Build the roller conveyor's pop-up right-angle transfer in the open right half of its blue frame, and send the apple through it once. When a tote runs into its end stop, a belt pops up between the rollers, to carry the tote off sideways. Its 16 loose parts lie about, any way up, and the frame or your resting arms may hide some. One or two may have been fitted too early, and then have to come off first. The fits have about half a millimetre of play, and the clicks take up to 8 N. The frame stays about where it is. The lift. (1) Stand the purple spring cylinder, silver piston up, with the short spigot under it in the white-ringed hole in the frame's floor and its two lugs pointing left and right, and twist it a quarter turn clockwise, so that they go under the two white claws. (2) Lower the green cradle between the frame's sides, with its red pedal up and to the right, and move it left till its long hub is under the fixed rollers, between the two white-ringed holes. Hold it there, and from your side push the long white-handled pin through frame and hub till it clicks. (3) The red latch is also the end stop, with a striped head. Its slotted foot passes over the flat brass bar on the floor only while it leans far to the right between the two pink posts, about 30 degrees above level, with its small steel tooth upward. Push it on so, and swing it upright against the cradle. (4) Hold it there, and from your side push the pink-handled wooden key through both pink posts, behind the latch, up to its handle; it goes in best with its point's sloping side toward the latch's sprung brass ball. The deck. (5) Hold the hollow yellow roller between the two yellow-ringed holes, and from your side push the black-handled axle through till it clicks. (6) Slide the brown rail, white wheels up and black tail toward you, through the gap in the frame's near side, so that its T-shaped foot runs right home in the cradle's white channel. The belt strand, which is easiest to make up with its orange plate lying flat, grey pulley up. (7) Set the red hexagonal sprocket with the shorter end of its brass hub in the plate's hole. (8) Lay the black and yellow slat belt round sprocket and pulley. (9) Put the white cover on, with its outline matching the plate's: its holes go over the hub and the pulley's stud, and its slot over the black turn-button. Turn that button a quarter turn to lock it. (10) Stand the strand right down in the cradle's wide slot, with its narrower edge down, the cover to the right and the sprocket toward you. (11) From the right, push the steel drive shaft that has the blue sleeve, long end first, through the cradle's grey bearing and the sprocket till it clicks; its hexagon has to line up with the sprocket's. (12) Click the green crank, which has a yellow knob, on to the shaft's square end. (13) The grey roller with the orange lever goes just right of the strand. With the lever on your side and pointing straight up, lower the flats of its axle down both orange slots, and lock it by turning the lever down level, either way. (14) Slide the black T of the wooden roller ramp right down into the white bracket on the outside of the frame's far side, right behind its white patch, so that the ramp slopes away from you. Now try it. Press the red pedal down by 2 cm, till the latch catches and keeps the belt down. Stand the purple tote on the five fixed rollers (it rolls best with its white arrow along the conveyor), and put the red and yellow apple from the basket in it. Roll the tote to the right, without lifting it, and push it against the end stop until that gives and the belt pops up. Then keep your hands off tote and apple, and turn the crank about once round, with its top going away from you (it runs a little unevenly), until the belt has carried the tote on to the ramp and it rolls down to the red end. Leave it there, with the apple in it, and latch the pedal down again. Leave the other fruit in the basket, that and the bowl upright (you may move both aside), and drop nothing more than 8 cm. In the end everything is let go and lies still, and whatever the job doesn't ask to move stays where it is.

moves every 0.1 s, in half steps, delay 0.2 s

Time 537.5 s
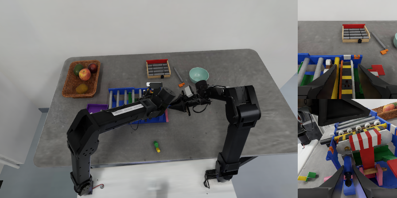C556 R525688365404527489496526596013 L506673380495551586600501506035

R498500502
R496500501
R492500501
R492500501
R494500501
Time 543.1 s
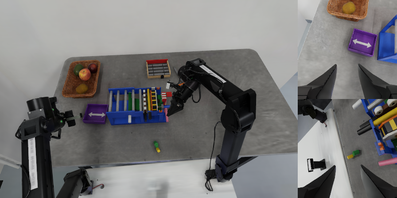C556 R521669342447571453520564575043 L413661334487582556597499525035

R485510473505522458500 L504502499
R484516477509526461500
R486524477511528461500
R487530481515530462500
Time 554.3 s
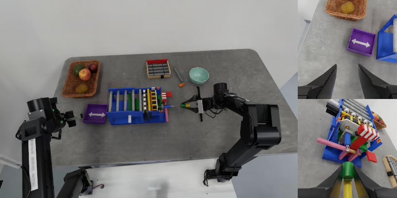C556 R542687366413545520494451587018 L413661334488582556597498524035

R486504501
R489504502
R494502499
hold
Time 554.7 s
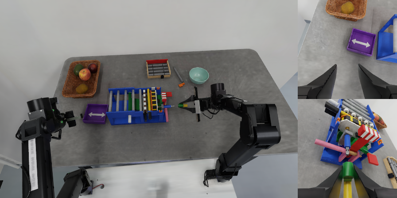C556 R539688367413545520494450587018 L413661334488582556597498524035

hold
hold
hold
hold
R498496500
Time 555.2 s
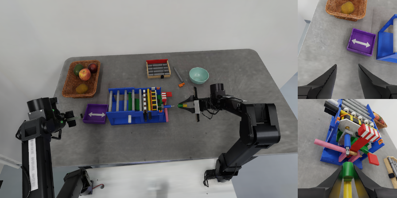C556 R539689367413545520494451587018 L413661334488582556597498524035

R498496500
hold
hold
hold
hold
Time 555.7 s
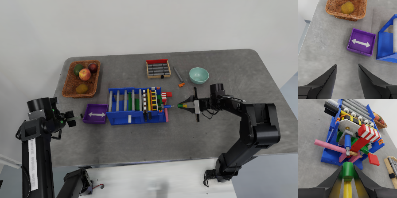C556 R539689367413545520494451587018 L413661334488582556597498524035

hold
R494498499502500502490
R488498498504500503490
R484498497506498503490
R484498499508498501490
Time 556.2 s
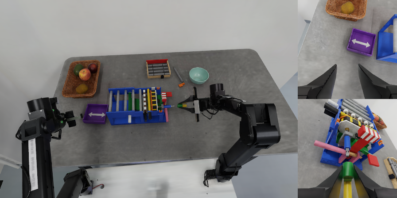C556 R538688367412544520495451587018 L413661334488582556597498524035

R490498500506500501490
R496500501
hold
hold
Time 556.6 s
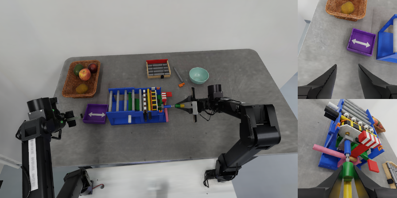C556 R535688366411542520494448585018 L413661334488582556597498524035

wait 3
R502504500
R502506500
hold
hold
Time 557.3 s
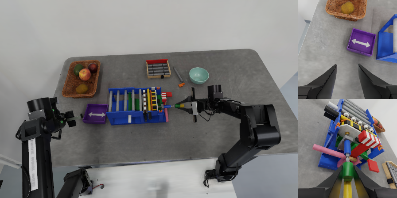C556 R535688366412542521495447585018 L413661334488582556597498524035

hold
hold
R498502502
R494502501
R490500500
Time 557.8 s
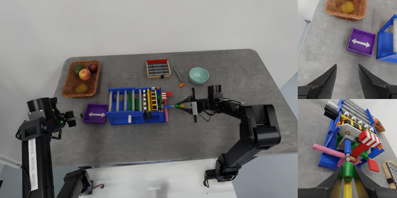C556 R536688367412542521495447585018 L413661334488582556597498524035

R488500500
R486500499
R486500499
R486502499
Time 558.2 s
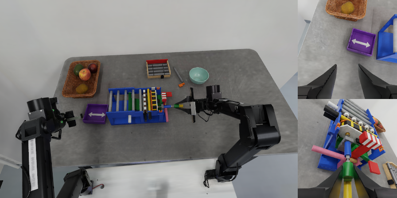C556 R534688366412542521495447585018 L413661334488582556597498524035

R487502502
R492502501
R496500501
hold
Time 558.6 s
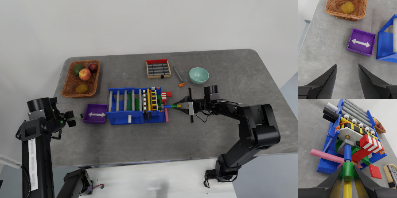C556 R531688366412542521495447585018 L413661334488582556597498524035

hold
R496502501
R494502501
R492502501
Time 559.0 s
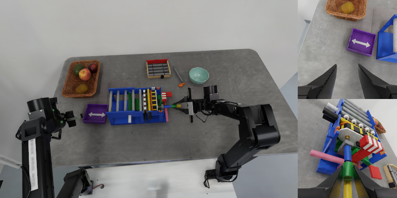C556 R531688366412542521495447585018 L413661334488582556597498524035

R492502501
R496500501
hold
hold
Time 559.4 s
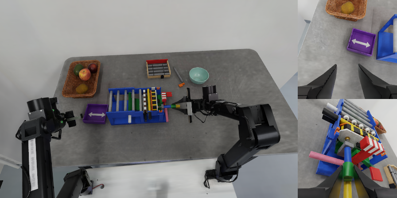C556 R530688366412542521495447585018 L413661334488582556597498524035

hold
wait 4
R496500499500500500538
R496500499500500500538
R498500500500500500530
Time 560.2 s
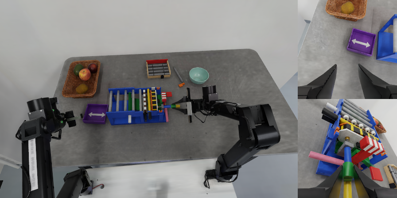C556 R530688366412542521495448585021 L413661334488582556597498524035

R502500500500500500510
hold
hold
hold
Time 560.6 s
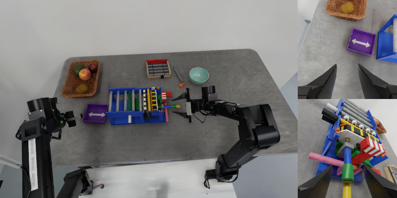C556 R529689366412543521495448585054 L413661334488582556597498524035

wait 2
R521490496
R542480491
R555470488
R556468484
R562470485494498497500
R565472487489500496500
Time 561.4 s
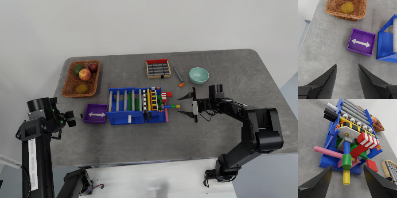C556 R538685365412543522496448585054 L413661334488582556597498524035

R553478489489500496500
R531492497479504494500
R514498511469508492500
R510506522462514487500
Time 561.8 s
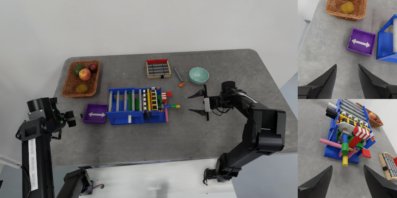C556 R549681365414547521496453588054 L413661334488582556597498524035

R506512523460516487500
R502516525460520487500
R501516527460522485500
R499516528462524485500
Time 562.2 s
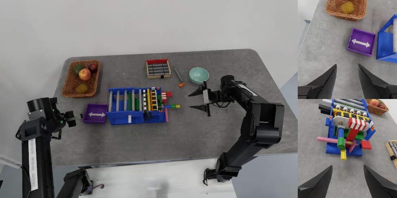C556 R551682369419557516501473596054 L413661334488582556597498524035

R499516528462526485500
R497516530464528483500
R496516532466528484500
R494514533468530484500
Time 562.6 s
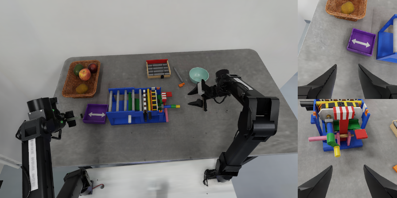C556 R551685374428568513513494599054 L413661334488582556597498524035

R494516535471532483500
R494514535473534483500
R494514535475536483500
R498510522481524491500
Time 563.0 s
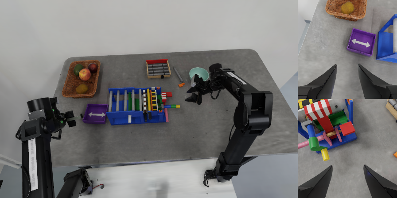C556 R549687380438578512531510595054 L413661334488582556597498524035

R496508520485522491500
R496508522487522492500
R494508523490522490500
R497504518493516493500
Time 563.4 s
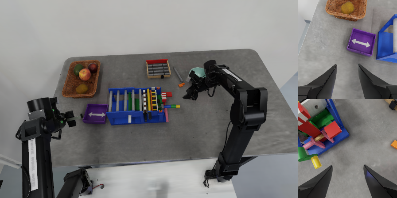C556 R548689384446583512546518587054 L413661334488582556597498524035

R499504516493514493500
R499504518493516493500
R495506517493516493500
R495506517493516493500
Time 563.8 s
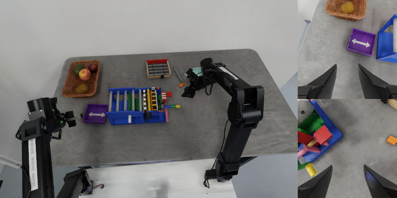C556 R548690387451586513556520580054 L413661334488582556597498524035

R497504516495514495500
R500504510496510497500
R499502506
R499500504
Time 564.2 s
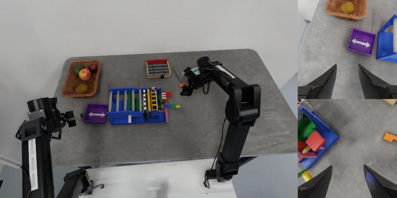C556 R547691389455589513564521574054 L413661334488582556597498524035

R499500504
R499500504
R499500504
R499500504
hold
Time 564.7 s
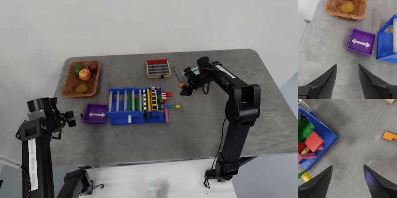C556 R547691389456589513565521573054 L413661334488582556597498524035

R497504516495514493500
R493508527490528488500
R491512529486538487500
R495512526486542487500
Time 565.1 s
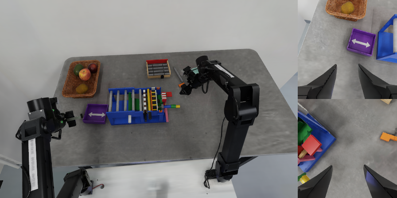C556 R546691392459590514569520570054 L413661334488582556597498524035

R497512526488544486500
R497512526490544486500
R498512524492544486500
R500512524492544486500
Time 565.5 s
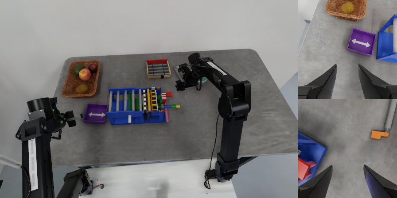C556 R544693397471594517585518549054 L413661334488582556597498524035

R500512524494544487500
R500514522494544487500
R502512521496544487500
R505512519499546486500
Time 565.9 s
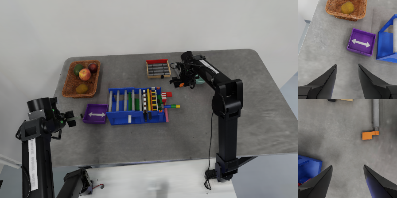C556 R543695402483597519596511525054 L413661334488582556597498524035

R505512517501546486500
R503512517502544486500
R505512517502544486500
R507512518505546485500
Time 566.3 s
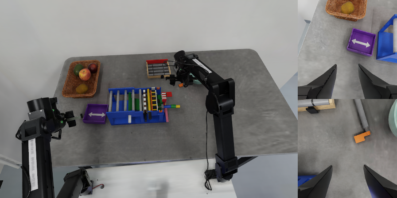C556 R542697407497597522600504499054 L413661334488582556597498524035

R508512514507546485500
R508510514509544485500
R508508514511544486500
R510508512513544484500
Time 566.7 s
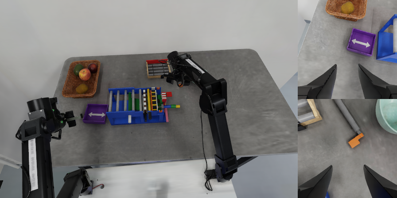C556 R541699410511596525596496473054 L413661334488582556597498524035

R508508510515542484500
R508506512517542485500
R508506512519542485500
R508506510519542485500
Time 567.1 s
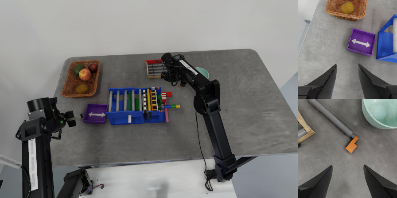C556 R540700413525593529586493449054 L413661334488582556597498524035

R507504507521540487500
R507502505523538488500
R510500502516526489500
R510500500508512491500
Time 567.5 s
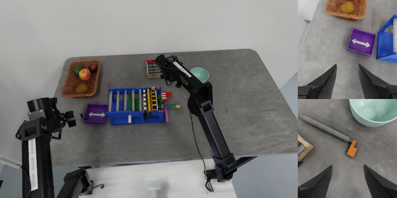C556 R540701416537587533571496429054 L413661334488582556597498524035

R513500498501504494500
R510500500
R510500500
R511502498
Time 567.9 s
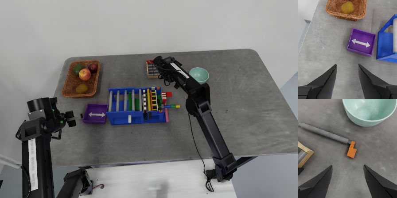C556 R539701416542584535565499424054 L413661334488582556597498524035

R509504497
R506504499
hold
hold
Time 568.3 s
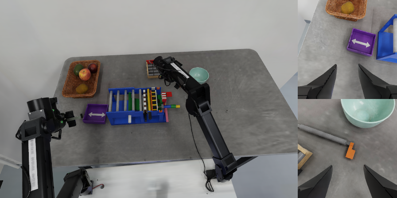C556 R540701416543583534565498424054 L413661334488582556597498524035

hold
hold
R509512504
R517524509500502500500
R522530512
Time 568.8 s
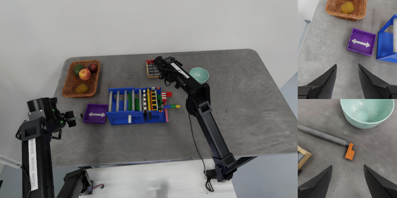C556 R541701416544583534565497424054 L413661334488582556597498524035

R521526516502502502500
R512516510
R504510511
R503514509
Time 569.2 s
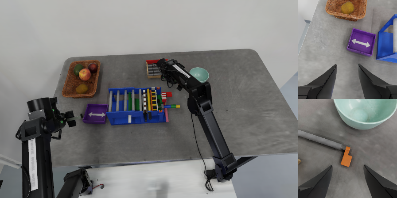C556 R546707418545583533563496422054 L413661334488582556597498524035

R504516509
R505518507
R503516507
R503516505
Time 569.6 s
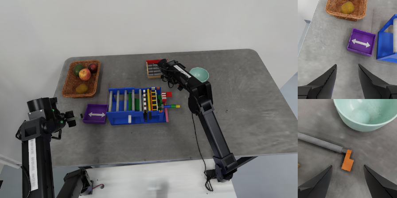C556 R547709419545583533563497422054 L413661334488582556597498524035

R501516504
R503518507
R499512504
R498508502
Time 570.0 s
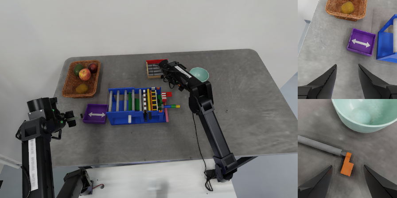C556 R549711420545583533563497422054 L413661334488582556597498524035

R494504499
R494504499
R494504501
R494504501
R496502499
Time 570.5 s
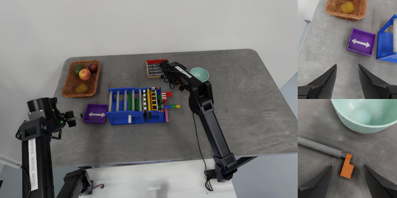C556 R549712421545583533563497422054 L413661334488582556597498524035

hold
hold
R498498502500500500460
R500498500500500500460
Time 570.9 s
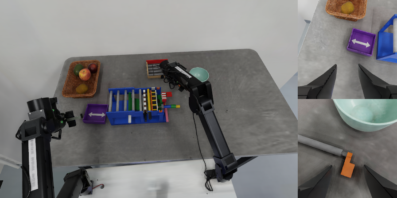C556 R549713421544583533563497423054 L413661334488582556597498524035

R500498500500500500460
R500500500500500500477
R498500498500500500479
R498502498500500500479
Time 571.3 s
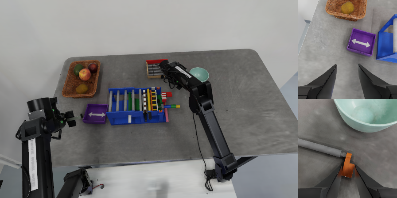C556 R548713421544583534563498423022 L413661334488582556597498524035

R500502498500500500479
hold
hold
hold
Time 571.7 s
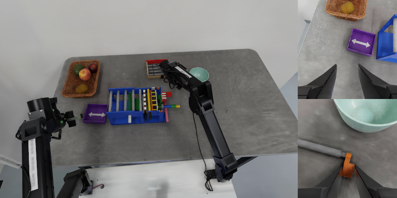C556 R548713421544583534563498423022 L413661334488582556597498524035

hold
hold
hold
hold
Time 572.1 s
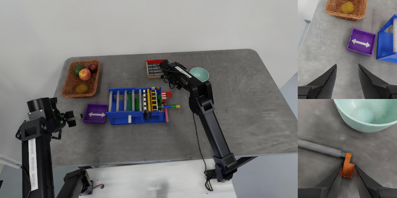C556 R548713421544583534563498423022 L413661334488582556597498524035

hold
hold
hold
hold
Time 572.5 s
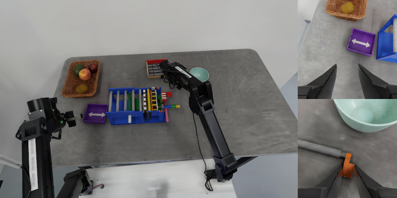C556 R548713421544583534563498423022 L413661334488582556597498524035

hold
hold
hold
hold
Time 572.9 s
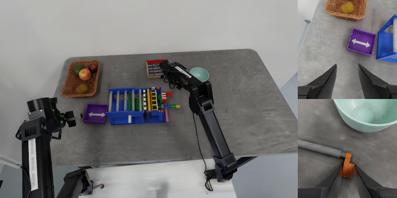C556 R548713421544583534563498423022 L413661334488582556597498524035

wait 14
R500476500
R498452500
R513436504
R528436511505502497481
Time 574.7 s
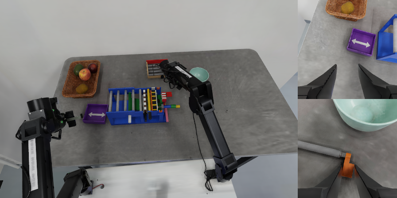C556 R548711420544584532563497423021 L413661334488582556597498524035

R516434503504504509481
R500428498508508522482
R474424487508512532490
R459426478505514538490
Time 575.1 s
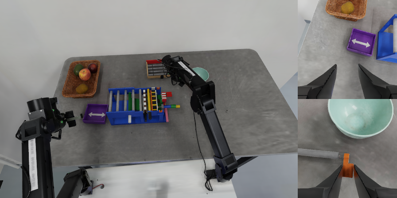C556 R550703418541587529563496422019 L413661334488582556597498524035

R455430469501516539490
R453426467501518541490
R456424464501518541490
R456426462499518540490
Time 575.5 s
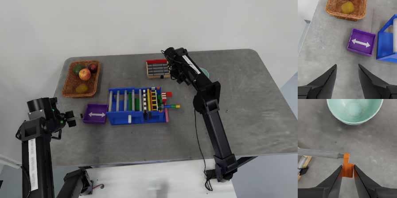C556 R542692412521595524555509417019 L413661334488582556597498524035

R456428462499518538490
R454432459497518538490
R454432459497516540490
R454436459495516540490
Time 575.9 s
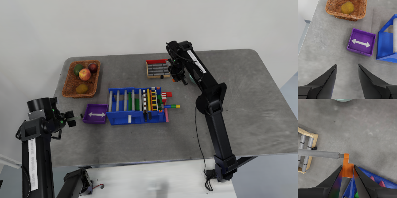C556 R533680404499598518542517411019 L413661334488582556597498524035

R456444462493516539490
R454448461493516539490
R454454463493516539490
R453458469497514540490
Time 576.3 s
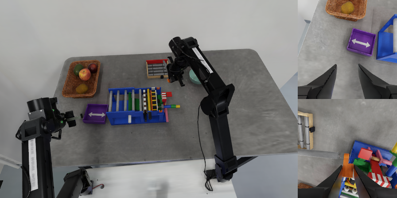C556 R525670394476596511529518406019 L413661334488582556597498524035

R455466468496514542490
R455470468495512542490
R458476462494510544490
R461482456494508544490
